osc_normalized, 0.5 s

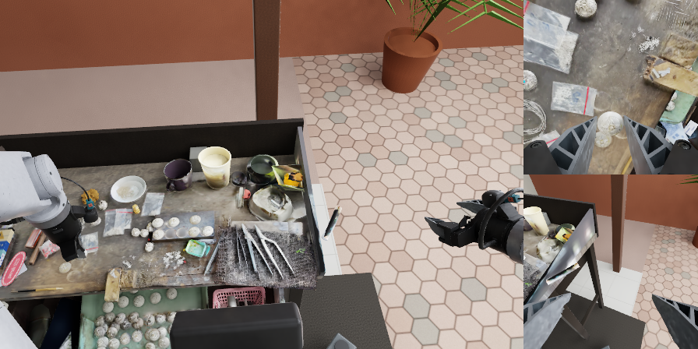R 351 -404 200, 76 30 -58, 36 -93 -2, 82. L 404 380 54, 0 0 -100, -92 -39 0, 27. Camera -37 -15 822, 64 -4 -77, -7 -100 -1

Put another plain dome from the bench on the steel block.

[0.000, 0.000, 0.000, 0.000, 0.000, 0.000, -0.99, 0.221, -0.850, 0.023, -0.009, 0.006, 0.793, 0.65]
